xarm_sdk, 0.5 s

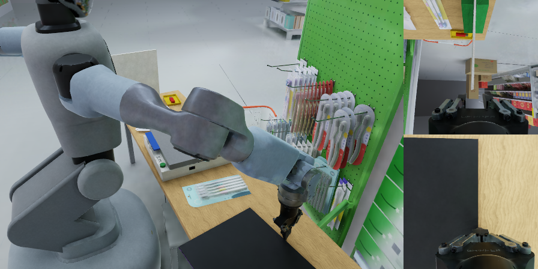R 473 -484 450, 9 1 -100, 99 14 9, 0. L 124 647 755, 97 0 -26, 0 100 0, 30. Camera -36 -909 1229, 38 75 -54, 89 -45 0
right.set_servo_cartesian([472.8, -484.0, 450.2, 174.7, 0.2, 98.1])
right.set_gripper_position(0)
left.set_servo_cartesian([124.3, 646.5, 754.5, 179.8, 74.9, 179.8])
left.set_gripper_position(245)

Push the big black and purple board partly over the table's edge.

right.set_servo_cartesian([446.5, -482.4, 449.0, 175.0, 0.1, 98.3])
left.set_gripper_position(246)
